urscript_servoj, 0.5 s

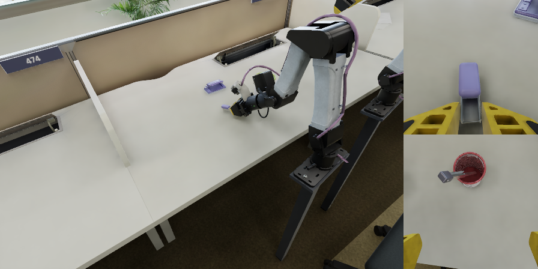R joints -12 78 98 -82 -7 -12, 283 -269 315, 47 2 -88, 3 -100 0, 93. L joints -9 106 28 43 -23 -13, 396 228 31, 82 26 -52, 29 -96 -2, 18. Camera -149 774 612, 60 -41 -69, -63 -77 -9
servoj([-0.2085, 1.3621, 1.7068, -1.4365, -0.1157, -0.2082]) # right
rq_move(3) # right
servoj([-0.1641, 1.8469, 0.4958, 0.7528, -0.4027, -0.2325]) # left
rq_move(208) # left

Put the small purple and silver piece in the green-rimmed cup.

rq_move(0) # right
servoj([-0.3608, 1.5963, 1.1774, -0.5711, -0.3740, -0.5710]) # left
rq_move(255) # left
